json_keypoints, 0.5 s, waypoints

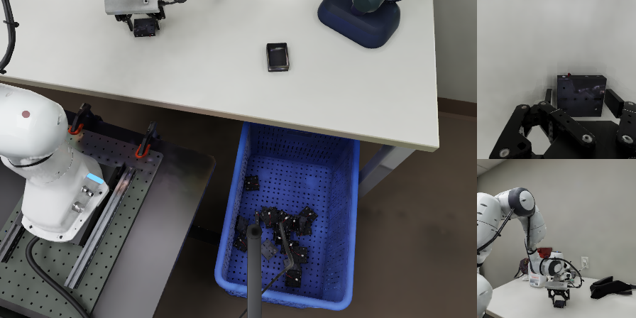R 505 25 8, -1 0 -100, -37 93 0, 78. Camera -152 -481 831, 37 12 -92, 30 -95 0
{"arm": {"points": [506.1, 25.2, 128.2, 523.5, -20.2, 8.1, 487.3, 70.7, 8.3]}}

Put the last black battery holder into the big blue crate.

{"arm": {"points": [505.3, 25.8, 130.2, 512.6, 5.7, 10.1, 496.5, 45.9, 10.2]}}
